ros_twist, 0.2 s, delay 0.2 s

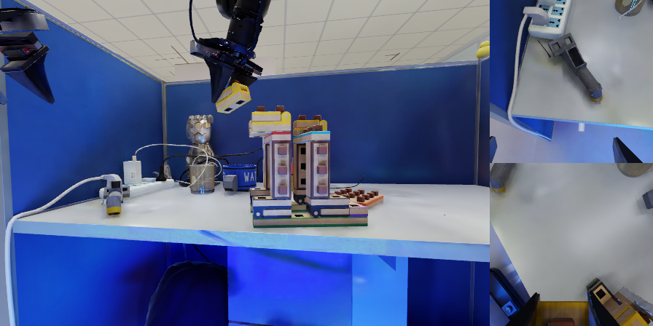R 399 24 234, 30 37 -88, 79 -62 1, 31. L 292 318 216, 76 -5 -65, -7 -100 0, 77. Camera -54 -23 124, 100 1 -4, 1 -100 -1

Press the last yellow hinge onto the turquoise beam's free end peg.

right_twist: {linear: {x: -0.036, y: -0.088, z: 0.046}, angular: {x: 0.09, y: 0.03, z: 0.42}}
right_gripper: {position: 0.018}
left_twist: {linear: {x: 0.000, y: 0.000, z: 0.000}, angular: {x: 0.00, y: 0.00, z: 0.00}}
left_gripper: {position: 0.078}
